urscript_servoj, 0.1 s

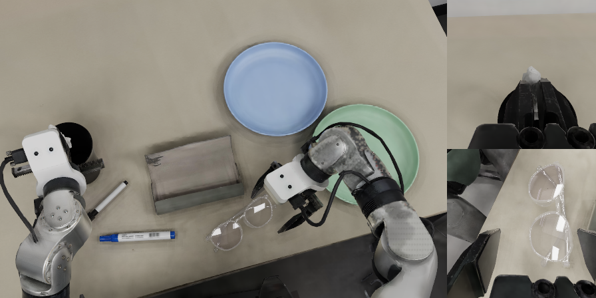R joints -58 -45 67 45 36 -26 88, 275 -105 46, -32 64 -70, 90 44 -1, 66. L joints -33 32 3 -13 -56 60 40, 416 209 166, 92 14 -37, 14 -99 -1, 5. Camera 68 7 942, 34 -6 -94, -16 -99 0
servoj([-1.0074, -0.7825, 1.1740, 0.7876, 0.6286, -0.4509, 1.5433]) # right
rq_move(60) # right
servoj([-0.5754, 0.5575, 0.0604, -0.2203, -0.9704, 1.0514, 0.6919]) # left
rq_move(241) # left

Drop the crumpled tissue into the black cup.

servoj([-1.0182, -0.7906, 1.1612, 0.8046, 0.6381, -0.4578, 1.5509]) # right
rq_move(58) # right
rq_move(121) # left
